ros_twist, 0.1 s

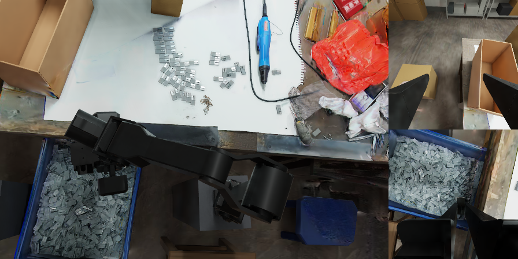R 120 4 31, 0 29 -96, 99 13 4, 9. L 350 307 291, 77 0 -64, -1 -100 -1, 85. Camera 16 -80 803, 22 -18 -96, -3 -98 18

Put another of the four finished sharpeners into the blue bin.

right_twist: {linear: {x: 0.000, y: 0.000, z: 0.000}, angular: {x: 0.00, y: 0.00, z: 0.00}}
right_gripper: {position: 0.004}
left_twist: {linear: {x: 0.000, y: 0.000, z: 0.000}, angular: {x: 0.00, y: 0.00, z: 0.00}}
left_gripper: {position: 0.085}
